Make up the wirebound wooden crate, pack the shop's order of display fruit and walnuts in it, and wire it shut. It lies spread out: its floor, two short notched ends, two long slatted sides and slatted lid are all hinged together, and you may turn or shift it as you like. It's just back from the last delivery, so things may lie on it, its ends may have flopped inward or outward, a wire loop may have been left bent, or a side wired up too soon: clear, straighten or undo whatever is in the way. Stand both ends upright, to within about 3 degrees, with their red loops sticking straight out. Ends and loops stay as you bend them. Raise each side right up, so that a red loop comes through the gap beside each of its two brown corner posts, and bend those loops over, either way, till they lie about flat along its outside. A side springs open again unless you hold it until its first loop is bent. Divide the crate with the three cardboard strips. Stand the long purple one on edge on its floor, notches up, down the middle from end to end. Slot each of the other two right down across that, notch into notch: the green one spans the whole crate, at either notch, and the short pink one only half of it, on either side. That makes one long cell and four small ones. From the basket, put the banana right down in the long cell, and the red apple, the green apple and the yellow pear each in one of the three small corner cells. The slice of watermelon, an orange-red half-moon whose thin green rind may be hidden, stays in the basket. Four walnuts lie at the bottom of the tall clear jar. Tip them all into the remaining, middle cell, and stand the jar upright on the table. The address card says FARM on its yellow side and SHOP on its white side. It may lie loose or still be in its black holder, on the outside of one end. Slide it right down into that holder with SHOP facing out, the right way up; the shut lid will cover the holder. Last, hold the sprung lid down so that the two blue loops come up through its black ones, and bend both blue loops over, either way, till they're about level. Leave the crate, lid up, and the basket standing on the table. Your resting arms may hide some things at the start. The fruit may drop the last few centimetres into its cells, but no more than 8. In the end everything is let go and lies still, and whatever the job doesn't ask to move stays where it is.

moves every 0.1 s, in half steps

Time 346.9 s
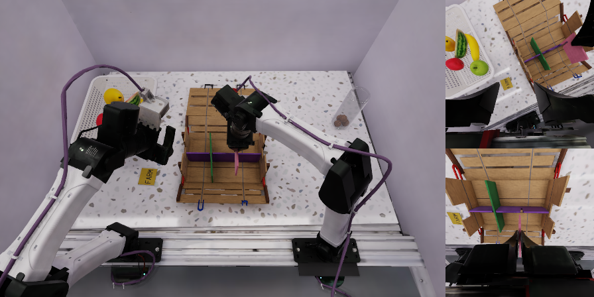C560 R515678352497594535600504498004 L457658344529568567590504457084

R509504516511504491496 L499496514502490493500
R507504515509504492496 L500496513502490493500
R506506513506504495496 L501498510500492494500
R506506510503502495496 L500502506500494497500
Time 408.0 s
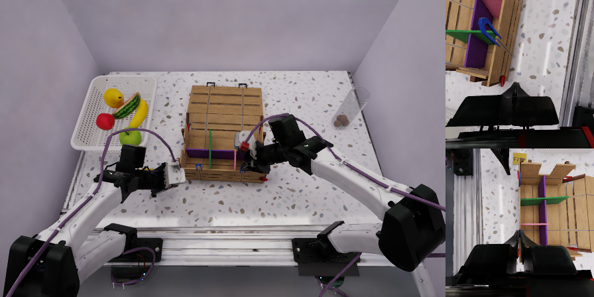C560 R517681336420559508506495600004 L466699330573564523516518403000

R498508510506502495497
R498508510505502496497
R498508510505502496497
R498508510505502496497
R498508510505502496497
R498508510505502496497
R498508510505502496497
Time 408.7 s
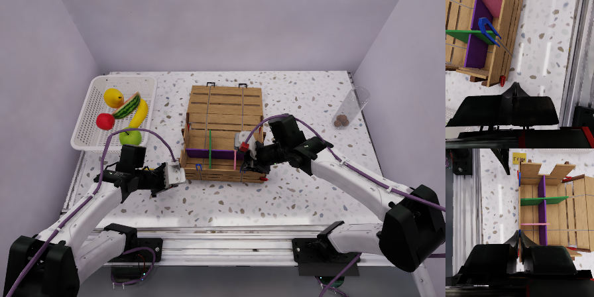C560 R517681336420559508506494600004 L466699330573564523516518403000

R499506511
R499506511
R499506511
R499506511
R498506510503502497523
R499506511503502497523
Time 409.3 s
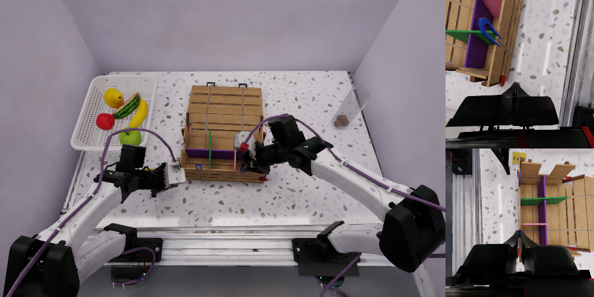C560 R517681335420560508506494600015 L466699330573564523516518403000

R499506511503502497520
R504506515
R506506516
R506506516
R506506516
R506506516
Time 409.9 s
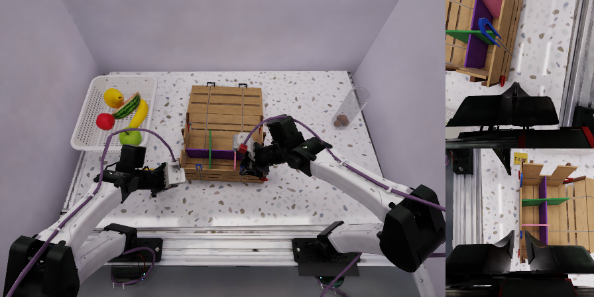C560 R516681335420560508505493600025 L466699330573564523516518403000

R504506515
R502502512
R501496507
R502482506
